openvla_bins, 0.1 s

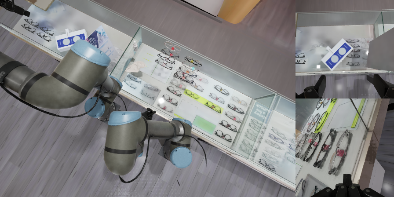R 53 115 1157, 67 -26 70, -8 91 41, 2. L -568 -396 622, 17 -14 98, 87 48 -8, 88. Camera 1207, 0 -16 -99

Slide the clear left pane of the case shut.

125 132 127 128 128 128 4 128 128 128 128 128 128 255
